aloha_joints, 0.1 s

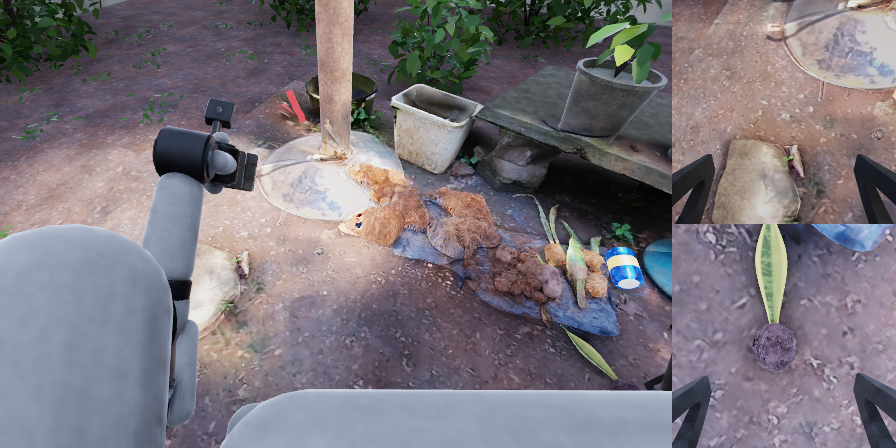R joints 15 17 61 -86 -44 8 -83, 292 -579 122, 37 10 -92, 30 -95 2, 88. L joints -4 19 6 -130 9 79 -1, 592 280 390, 75 12 -65, -1 -98 -20, 89. Torso joints 60. Base. Camera 66 60 785, 69 0 -72, 0 -100 0
[-0.069, 0.334, 0.103, -2.261, 0.158, 1.387, -0.020, 0.99, 0.264, 0.302, 1.063, -1.504, -0.764, 0.145, -1.444, 0.98, 0.060, 0.000, 0.000, 0.000]

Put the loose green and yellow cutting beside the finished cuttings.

[-0.069, 0.334, 0.103, -2.261, 0.158, 1.387, -0.020, 0.99, 0.288, 0.300, 1.069, -1.568, -0.755, 0.185, -1.485, 1.00, 0.060, 0.000, 0.000, 0.000]
